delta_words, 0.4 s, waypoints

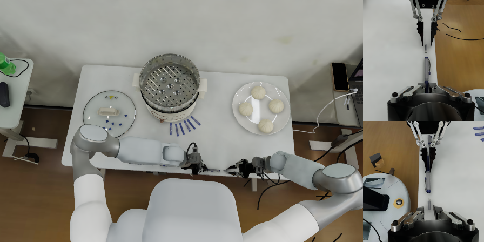R 254 1366 252, -64 77 3, 6 1 100, 19. L 144 1370 260, 57 82 -3, -6 0 -100, 8. Camera 1381, 1 93 35, 100 -1 0

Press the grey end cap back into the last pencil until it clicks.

R right 3 up 8 away 2 tipaway 0 open 1 L tipaway 0 close 8
